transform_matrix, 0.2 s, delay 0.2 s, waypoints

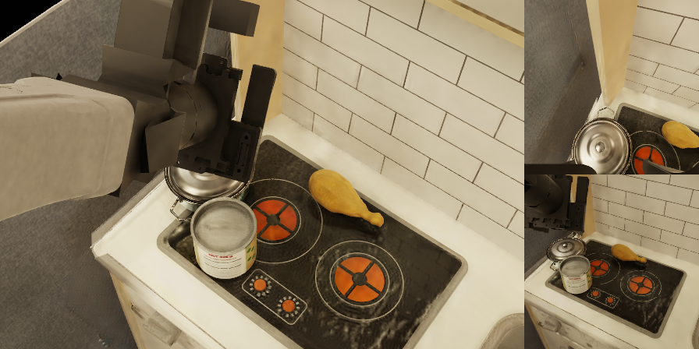R 380 144 110, 67 25 -69, 35 -94 0, 74. Camera 105 -148 636, 44 36 -82, 63 -78 0
matrix: 0.649 0.353 0.674 0.380 0.244 -0.936 0.254 0.144 0.721 0.000 -0.693 0.110; gripper: 0.074

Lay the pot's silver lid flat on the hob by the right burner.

matrix: 0.656 0.350 0.669 0.378 0.243 -0.937 0.252 0.145 0.715 -0.003 -0.699 0.106
